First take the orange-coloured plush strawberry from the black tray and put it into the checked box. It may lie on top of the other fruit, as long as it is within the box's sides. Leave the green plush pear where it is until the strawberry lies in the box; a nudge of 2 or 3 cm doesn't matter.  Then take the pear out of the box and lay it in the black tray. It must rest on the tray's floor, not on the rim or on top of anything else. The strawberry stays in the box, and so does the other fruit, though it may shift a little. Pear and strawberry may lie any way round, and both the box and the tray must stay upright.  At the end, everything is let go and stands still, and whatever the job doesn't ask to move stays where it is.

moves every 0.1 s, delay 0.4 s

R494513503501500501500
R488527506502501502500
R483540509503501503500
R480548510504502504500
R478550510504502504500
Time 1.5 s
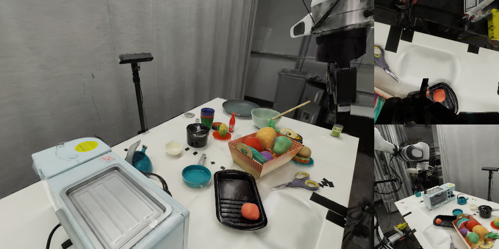C528 R581543347521596480455492411088e663445296

R482538507504502503500
R482536507504503503500
R480537508505503504500
R478541509506503505500
R482535507505503504500
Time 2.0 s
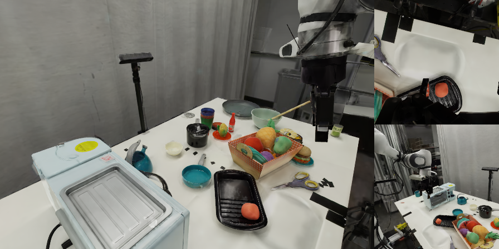C528 R576557350517597483455493411088e657445300

R483537507505503504500
R481539508505503504500
R479543510506503505500
R483536508505503504500
R483538508505503503500
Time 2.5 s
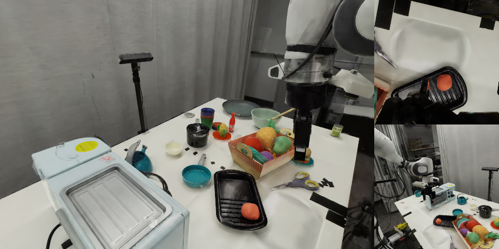C528 R571570353512598487453494412088e650445305

R482539509505503504500
R480543510506503504500
R483536508505502503500
R483538507505502503500
R483536507505502503500
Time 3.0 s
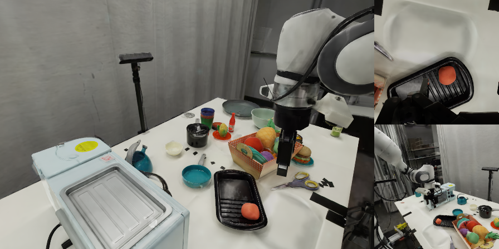C528 R565583355507599491451496413088e642447310

R482535508504502504500
R484532507504502503500
R486525507503502502500
R486520507503501502500
R487516507502501502500
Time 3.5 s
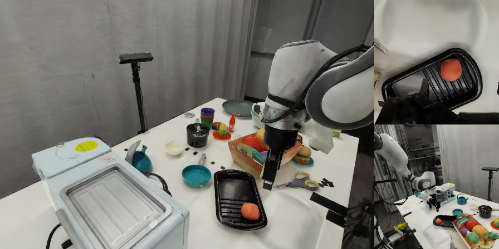C528 R561597358503600496450498414088e632451316

R488513506502501502500
R489512506
R490511506
R490511506
R490511506
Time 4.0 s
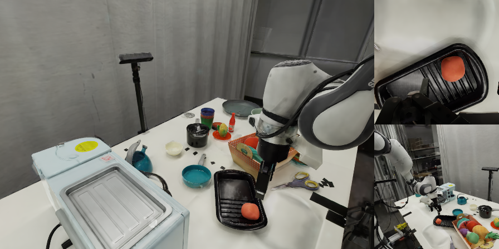C528 R558606359501600497449498414088e626455321

R491510505
R492507505
R493504504
R493502504503501501500
R494501504503501501500
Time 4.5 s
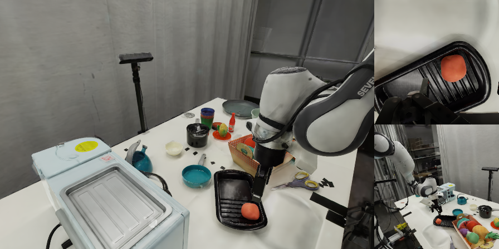C528 R557609359500600497449498414088e623457323

R495501503
R498501503
R499500503
R500500502
hold
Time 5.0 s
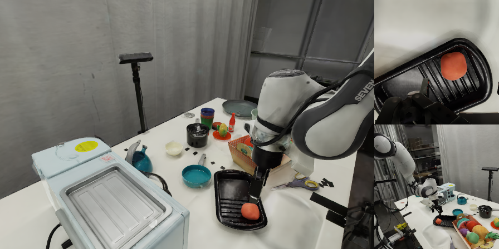C528 R555610360500600499449499414088e621458323

hold
hold
hold
R501512500
R500524500
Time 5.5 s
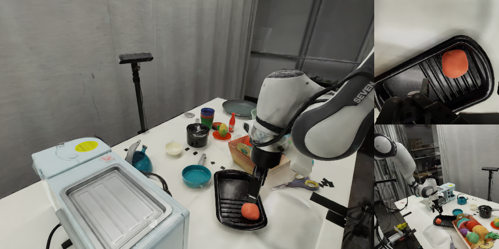C528 R555611361500600500448500414088e620458323

R501535501
R500540501
R499538501
R498527502
R497521502
R497516502
R497514502
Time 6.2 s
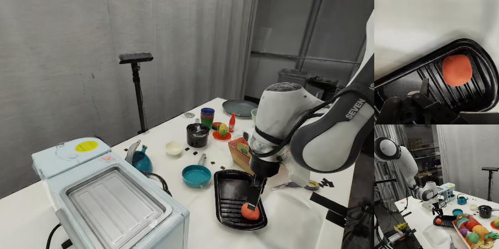C528 R555619360499600500448500414088e616462326

R498512501
R498512501
R498508501
R499508501
R499508501
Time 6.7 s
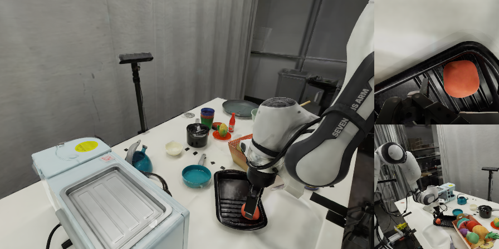C528 R555627361500600500448500414088e611467329

R499509501
R499507500500500500460
R499504500500500500460
R499502500500500500460
R499500501500500500460
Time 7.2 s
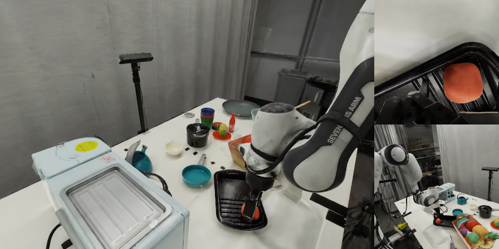C528 R555630361500600500448500414088e609470330

R499499501500501500460
R499499501500501500460
R500500500500500500460
R500500500500500500462
R501500500500500500462
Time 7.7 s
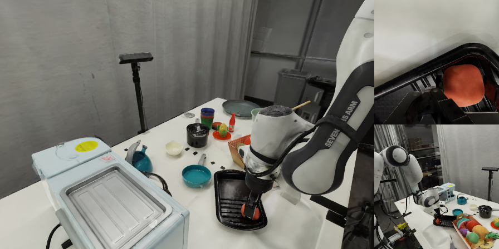C528 R555632361500600500449500414057e608471331

R501500500500500500462
hold
hold
hold
hold
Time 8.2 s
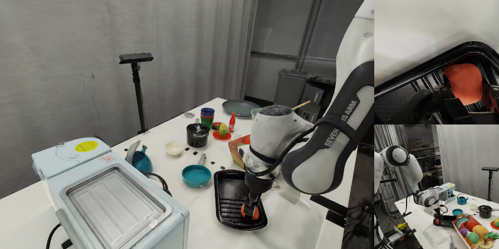C528 R555632361500600500448500415038e608470331

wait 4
R501486502
R503472504
R506450510
R510431515499502500490
R519420522499504499490
R525416528498506499490
R524437519498505499490
R528446524497506499490
R531452529497507499490
R532461534496507499490
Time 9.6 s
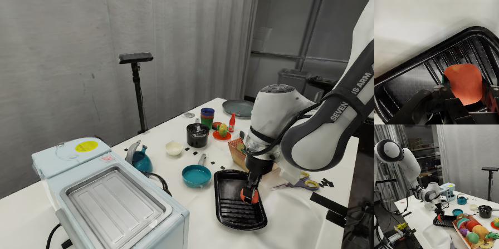C528 R554617368499600502445501417038e616463328

R531466538497507500490
R527471538496506500490
R518480525496504500490
R516485525496504500490
R516488527496504500490
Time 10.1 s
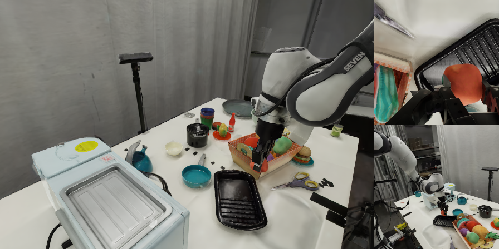C528 R563599381500600503436502423038e628455324

R519489533496505500490
R516491527496504501490
R516495530496504501490
R515499532496504501490
R517501537496505500490
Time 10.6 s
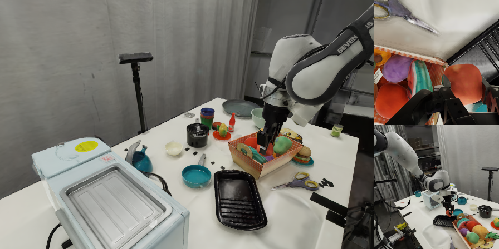C528 R570594394500600503430502429038e632454326

R513501530496503500490
R512502531496503500490
R511502529496502501490
R510502528496502501490
R510502526496502501490
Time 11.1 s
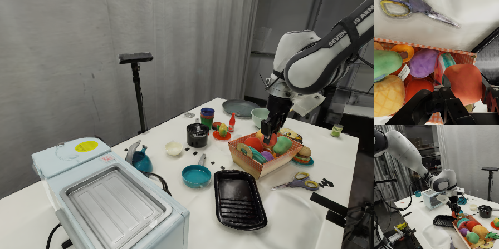C528 R578592407500600503424502435038e633455329

R507501520495501501490
R505501516495501501490
R503500513496500501490
R502499511496500501490
R502499509496499502490
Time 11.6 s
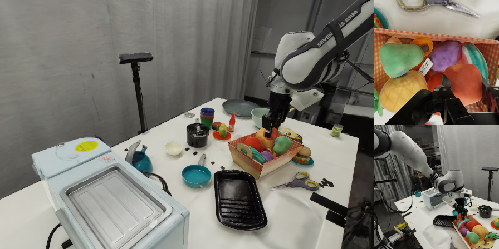C528 R583593417501600504421503439038e632457334

R502499508496499502490
R502499508496499502490
R502499508496499501490
R501499506496499501490
R500499503496499501490
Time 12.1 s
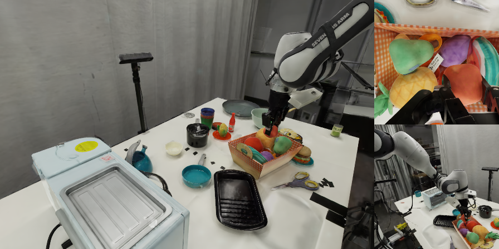C528 R585594423501600504419503441038e631459337

R499499501496498502490
R499498499495498502490
R499498499495498502490
R498498499496498502490
R498498499497499501490
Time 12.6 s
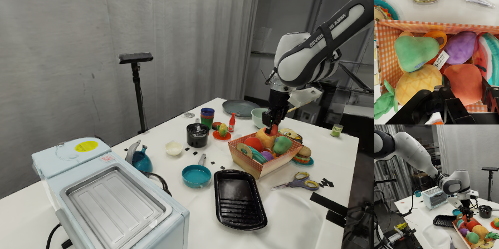C528 R587594426501600504419503442038e631460338

R497499499
R497500498
R497500498
hold
hold
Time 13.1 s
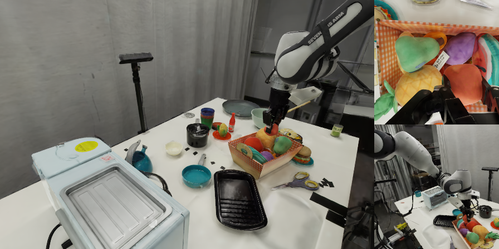C528 R587594426500600501419501441038e631460339

hold
hold
R498511494
R495521488
R495521488
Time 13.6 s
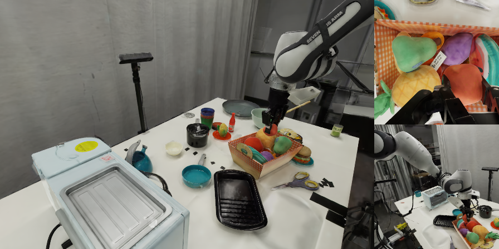C528 R586594425500600500420500440038e631461339

R495526490
R496526493
R496525495503501501490
R496523495503501501490
R497519496503501501490
R497513497503501501490
R498510499503501501490
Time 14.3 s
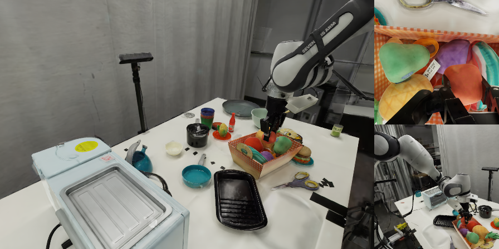C528 R585602421501600497420499440038e629463341

R498509499503501501490
R498509500503501501490
R498510500503501501490
R498511500503501501490
R498509500503501501490
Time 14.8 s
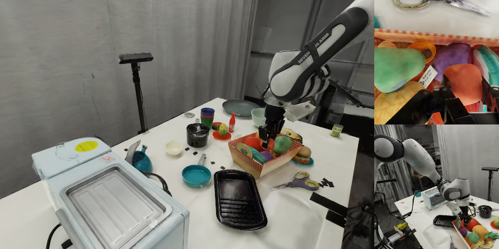C528 R584608420501600497420499440038e627465344

R498506501503501501490
R498503501503501501490
R498501502503501501490
R498500502503501502490
R498500502503501502490
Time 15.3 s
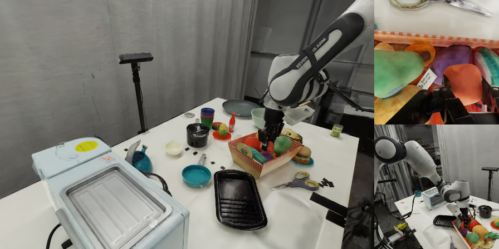C528 R584611420501600497420499440038e626467345

R499501500503501501490
R500501498
R501501497
R500499498
R500498499
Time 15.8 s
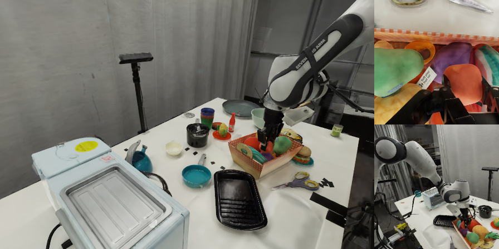C528 R584611421500600499420499440038e626467345

R500498499
R501498500
R501498500
R502498500500500500528
R502498500500500500528
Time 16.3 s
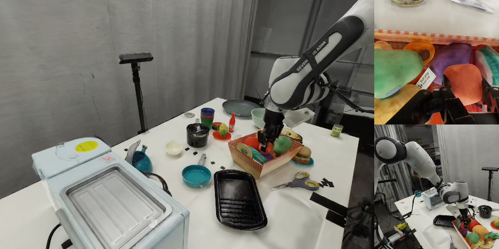C528 R584612420499600500420499440038e625467345

R502498500500500500528
R502498500500500500520
R502498500500500500512
hold
hold
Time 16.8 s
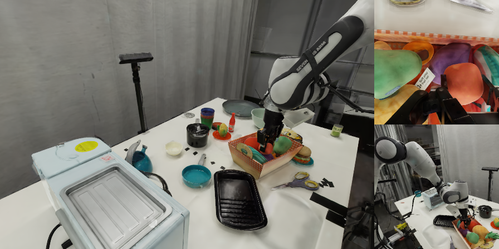C528 R583612420499600500420499441050e625467345

hold
hold
hold
hold
hold
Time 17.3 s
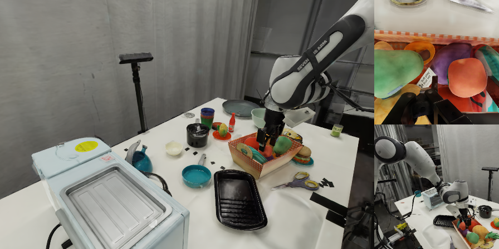C528 R584611420499600500419499441066e626466344

hold
R500486500
R501472501
R514457506500502499522
R528446510499505499522
R540458514498508499519
R543473514498509498510
R540489511498508498500
R533500508498507499500
R524504505498505499500
R518503505498504499500
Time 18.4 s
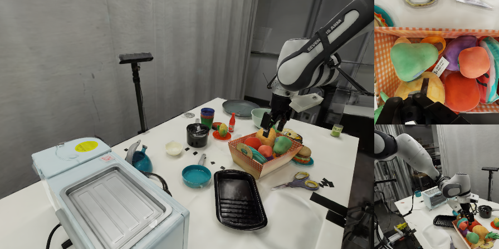C528 R590597425498600502416499445088e631461340

R514502505498503500500
R512502505498503500500
R511502505498503500500
R511502505
R510502505
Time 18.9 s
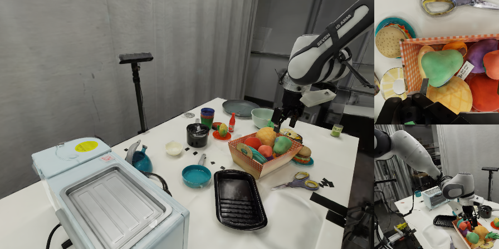C528 R601596428499600501412500452088e635459339

R510503505498502500500
R508503504
R505503503
R503503502
R501503501
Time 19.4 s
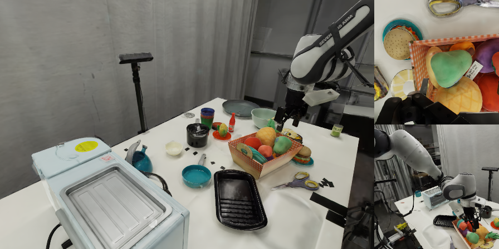C528 R604596430500600501411500454088e635459340

R501503501
R501503501
R500503502
R499502503
R497502503
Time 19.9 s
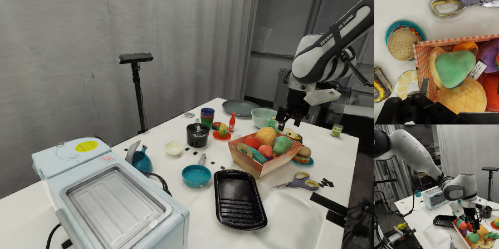C528 R606596431500600501411500455088e636459340

R497501503
R497501502
hold
hold
hold
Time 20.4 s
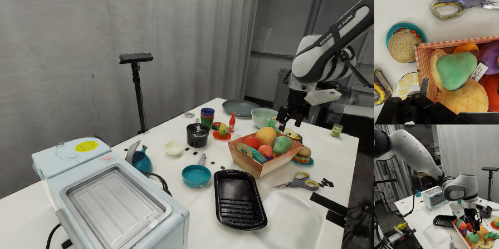C528 R607596431500600500411500455088e636460341

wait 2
R501511499
R500523498
R500537498501499500500
R500544500
R500544502
R500539503
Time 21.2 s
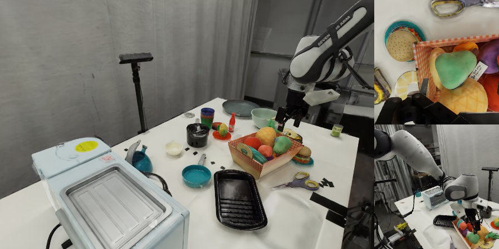C528 R606597431499600499411499455088e635461342

R500531505
R499523506
R498517507503499501500
R498514507503499501500
R498509507503499501500
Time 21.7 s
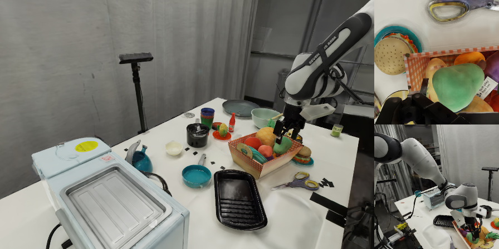C528 R606611429500600497411499454088e632466348

R499509507503500501500
R499509506503500501500
R499510506503500500500
R499511505503500500500
R498509505503500500500
